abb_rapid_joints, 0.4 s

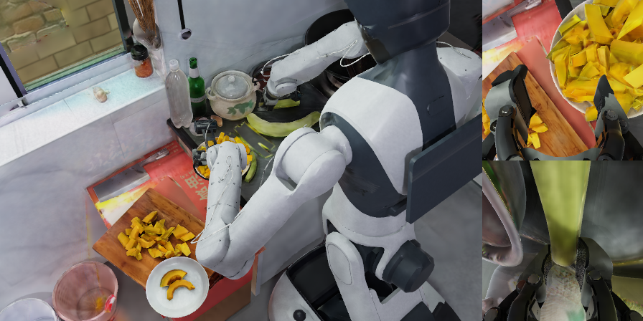R joints 6 -99 -74 -52 -156 0 -22, 563 -82 22, 41 0 -91, -83 42 -37, 27. L joints 84 -38 -63 -116 56 18 -46, 419 270 114, 66 -8 -75, -33 -93 -18, 68. Camera -392 706 1326, 48 -35 -80, -58 -81 0
T_ROB_R: MoveAbsJ [6.4,-99.0,-73.5,-51.9,-156.3,-0.3,-21.8], vmax, fine, tool0;
T_ROB_R: g_MoveTo 26.8;
T_ROB_L: MoveAbsJ [84.0,-38.2,-62.5,-116.2,55.6,17.7,-45.6], vmax, fine, tool0;
T_ROB_L: g_MoveTo 67.7;

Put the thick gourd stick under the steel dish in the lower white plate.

T_ROB_R: MoveAbsJ [7.7,-98.7,-73.4,-55.2,-156.0,-2.2,-21.0], vmax, fine, tool0;
T_ROB_R: g_MoveTo 0.0;
T_ROB_L: MoveAbsJ [74.5,-48.5,-57.3,-110.4,62.9,16.4,-50.9], vmax, fine, tool0;
T_ROB_L: g_MoveTo 55.2;
